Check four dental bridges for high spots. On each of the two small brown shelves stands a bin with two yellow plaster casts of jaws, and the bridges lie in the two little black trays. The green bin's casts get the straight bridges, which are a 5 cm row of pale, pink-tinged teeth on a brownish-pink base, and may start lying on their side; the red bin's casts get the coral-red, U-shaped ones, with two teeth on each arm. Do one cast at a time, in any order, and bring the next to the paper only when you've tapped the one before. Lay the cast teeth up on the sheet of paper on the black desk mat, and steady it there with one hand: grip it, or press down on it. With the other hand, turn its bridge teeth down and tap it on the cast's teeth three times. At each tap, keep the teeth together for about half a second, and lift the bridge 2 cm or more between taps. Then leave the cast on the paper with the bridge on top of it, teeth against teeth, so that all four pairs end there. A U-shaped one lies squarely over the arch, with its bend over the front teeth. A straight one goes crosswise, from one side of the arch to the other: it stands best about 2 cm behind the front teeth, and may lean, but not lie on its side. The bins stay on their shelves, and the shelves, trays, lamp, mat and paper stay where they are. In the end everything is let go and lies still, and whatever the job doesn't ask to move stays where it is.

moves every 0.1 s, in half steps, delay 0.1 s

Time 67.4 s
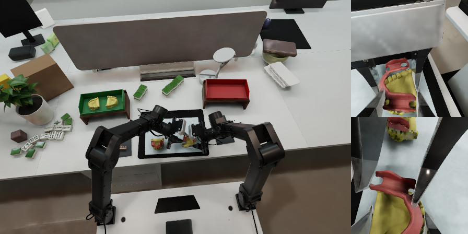C557 R513715352420560499496498600058 L509705351583554486482501402036

R498500489
R499500490
R499500490
R498500489
R498500489
R499500490
R499500490
R508514495 L501516506501500510500
R516528501 L502532508500500522500
R514526500 L497546505498500518500
R513524499500500493500 L491548499496502510500
R514524500500502488500 L493530500
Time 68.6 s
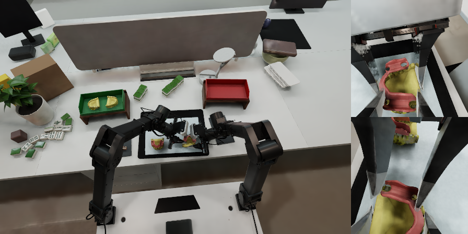C557 R513715352417555496495500600058 L509711352578560486482500402036

R514524500500502488500 L494514501
R513524499500502488500 L496514502
R513524499500502488500 L496514502
R513524499500502488500 L497510501
R514524500500502488500 L499506502
R514524500500502488500 L500484500
R513522499500502488500 L500460500
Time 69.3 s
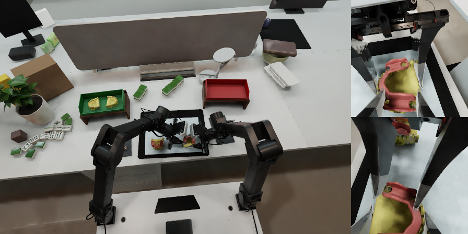C557 R513715352417555496494499600058 L509712352578560485481499402036

R513522499500502488500 L501446498
R514522500500502488500 L501442498
R514522500500502488500 L499498497
R513524499500502488500 L499546497
